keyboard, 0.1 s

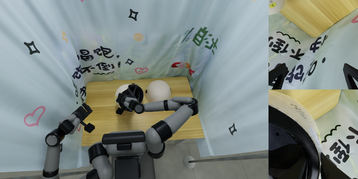R -122 974 461, -43 68 59, -82 -57 6, 19. L -318 815 285, -6 82 57, -74 35 -58, 89. Camera 1221, -1 88 47, 100 2 0

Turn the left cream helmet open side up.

R> a2 f6 w1 k3 e2 l3 x19
